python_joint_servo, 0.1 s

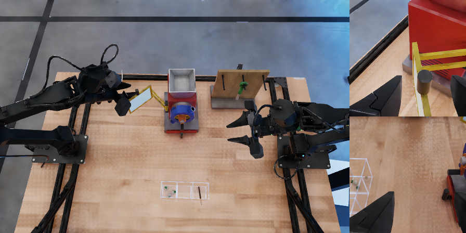R joints 2 49 48 -30 1 1, -8 -158 267, -1 86 -51, 100 0 0, 41. L joints 29 54 49 -29 -4 -3, 159 190 246, 46 -68 -57, -83 -56 -1, 35. Camera -308 19 1022, 43 1 -91, 2 -100 0
right.servo_j([0.033, 0.863, 0.846, -0.516, 0.020, 0.025])
right.gripper.move(0.041)
left.servo_j([0.511, 0.940, 0.847, -0.507, -0.076, -0.055])
left.gripper.move(0.035)

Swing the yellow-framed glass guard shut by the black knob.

right.servo_j([0.018, 0.852, 0.841, -0.515, -0.017, -0.003])
right.gripper.move(0.042)
left.gripper.move(0.034)
